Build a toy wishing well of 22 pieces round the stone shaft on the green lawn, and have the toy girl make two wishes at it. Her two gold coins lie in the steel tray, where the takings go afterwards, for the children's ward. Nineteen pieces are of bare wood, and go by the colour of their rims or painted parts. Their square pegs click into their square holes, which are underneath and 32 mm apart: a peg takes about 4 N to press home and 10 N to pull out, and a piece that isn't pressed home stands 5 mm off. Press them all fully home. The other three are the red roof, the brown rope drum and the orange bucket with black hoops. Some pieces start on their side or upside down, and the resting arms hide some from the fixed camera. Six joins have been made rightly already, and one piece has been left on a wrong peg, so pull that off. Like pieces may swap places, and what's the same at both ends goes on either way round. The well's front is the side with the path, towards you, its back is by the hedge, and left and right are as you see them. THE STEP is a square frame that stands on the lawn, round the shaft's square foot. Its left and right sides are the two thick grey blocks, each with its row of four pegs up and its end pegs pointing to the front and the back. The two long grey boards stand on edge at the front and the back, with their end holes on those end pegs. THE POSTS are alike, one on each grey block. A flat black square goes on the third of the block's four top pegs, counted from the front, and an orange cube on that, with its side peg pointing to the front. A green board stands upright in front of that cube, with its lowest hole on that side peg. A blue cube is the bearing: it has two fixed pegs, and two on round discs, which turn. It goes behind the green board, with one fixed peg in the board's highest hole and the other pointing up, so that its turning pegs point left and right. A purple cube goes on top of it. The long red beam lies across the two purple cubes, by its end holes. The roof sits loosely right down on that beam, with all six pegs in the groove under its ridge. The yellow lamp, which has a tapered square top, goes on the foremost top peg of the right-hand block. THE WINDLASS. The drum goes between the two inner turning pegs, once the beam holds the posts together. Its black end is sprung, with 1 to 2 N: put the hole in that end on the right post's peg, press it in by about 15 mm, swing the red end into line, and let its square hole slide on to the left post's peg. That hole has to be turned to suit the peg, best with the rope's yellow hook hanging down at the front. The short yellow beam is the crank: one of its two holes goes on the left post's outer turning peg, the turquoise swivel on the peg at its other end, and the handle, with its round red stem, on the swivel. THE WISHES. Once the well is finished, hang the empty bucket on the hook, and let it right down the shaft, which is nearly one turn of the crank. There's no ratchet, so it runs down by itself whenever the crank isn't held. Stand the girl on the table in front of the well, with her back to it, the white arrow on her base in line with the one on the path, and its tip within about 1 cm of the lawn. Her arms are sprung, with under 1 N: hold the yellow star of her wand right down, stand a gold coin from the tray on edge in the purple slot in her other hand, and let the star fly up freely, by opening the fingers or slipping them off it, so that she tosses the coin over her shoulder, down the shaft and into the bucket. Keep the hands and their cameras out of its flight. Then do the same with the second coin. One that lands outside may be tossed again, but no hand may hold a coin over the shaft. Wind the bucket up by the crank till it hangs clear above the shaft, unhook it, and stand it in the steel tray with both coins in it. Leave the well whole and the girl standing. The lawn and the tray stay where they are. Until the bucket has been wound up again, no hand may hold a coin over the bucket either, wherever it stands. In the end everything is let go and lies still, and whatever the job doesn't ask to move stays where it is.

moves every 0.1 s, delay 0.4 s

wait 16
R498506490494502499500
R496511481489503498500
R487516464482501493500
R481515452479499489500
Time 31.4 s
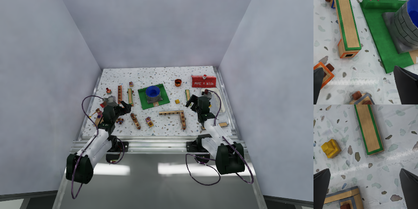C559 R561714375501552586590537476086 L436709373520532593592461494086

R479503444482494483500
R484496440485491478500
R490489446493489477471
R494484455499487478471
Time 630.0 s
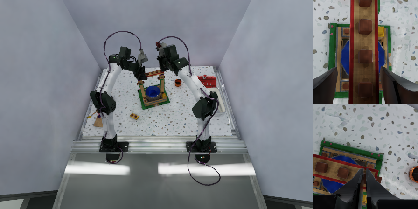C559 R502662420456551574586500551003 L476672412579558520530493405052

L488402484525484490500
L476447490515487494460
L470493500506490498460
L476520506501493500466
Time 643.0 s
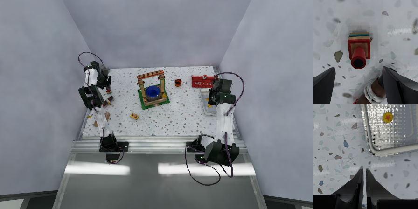C559 R583688364509577564599500486003 L387719424503596529598503482057

L499506495497498500500
L499506495498498500500
L499506495498498500500
L499506495498498499500
L499505496
L499504497
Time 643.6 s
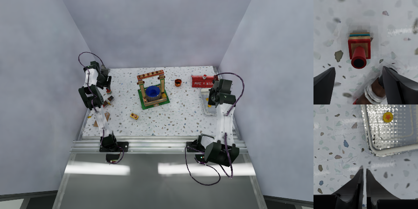C559 R583689364509576564599500486003 L387719424503596529598503482057

L499504497
L499504497
L499504497
L499504497
L499504497
L499503497
L500502498
L500502499
hold
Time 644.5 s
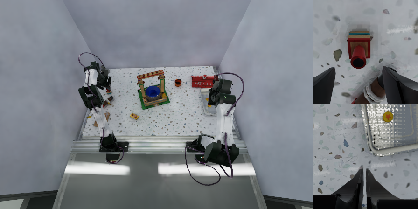C559 R583689364509577564599500486003 L387720423503596528599502483057

hold
hold
L500507504
L501515508502500499500
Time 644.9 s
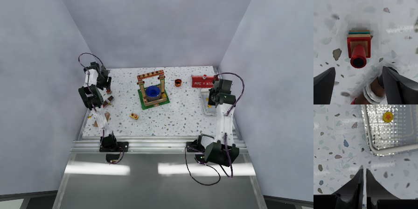C559 R583689364509577564599500486003 L387721423503596527599502483057

L501522509
L501528508
L502528506
L502525505500500498500
L502520504
L502517504
L503515502500501498500
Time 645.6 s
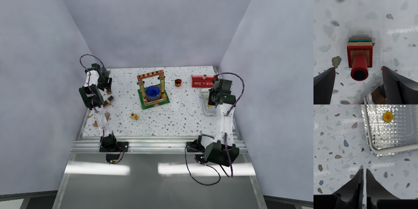C559 R583689364509577564599500486003 L387726424503596528599502484057

L503513500499501498500
L502506501
L501501501500501499500
L501499501
